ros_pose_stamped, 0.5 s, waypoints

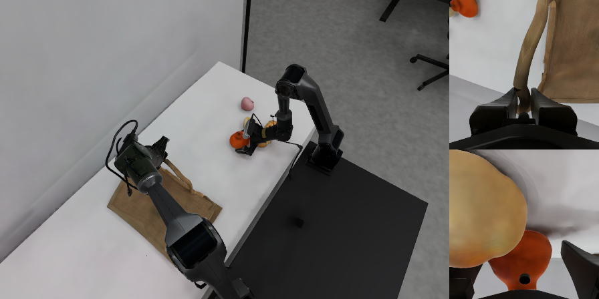R 326 -228 24, 70 27 -66, -35 94 0, 98. L 420 121 281, 25 -41 -88, 0 91 -42, 16. Camera 13 324 1021, 30 -41 -86, -81 -59 0
right_pose: {position: {x: 0.3258, y: -0.2278, z: 0.0237}, orientation: {x: -0.164, y: 0.897, z: 0.074, w: 0.404}}
right_gripper: {position: 0.0982}
left_pose: {position: {x: 0.4204, y: 0.1212, z: 0.2807}, orientation: {x: -0.025, y: 0.969, z: -0.214, w: 0.124}}
left_gripper: {position: 0.0157}

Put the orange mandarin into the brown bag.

right_pose: {position: {x: 0.3319, y: -0.2280, z: 0.0262}, orientation: {x: -0.165, y: 0.893, z: 0.072, w: 0.413}}
right_gripper: {position: 0.0989}
left_pose: {position: {x: 0.4207, y: 0.1209, z: 0.2812}, orientation: {x: -0.022, y: 0.970, z: -0.209, w: 0.124}}
left_gripper: {position: 0.0102}
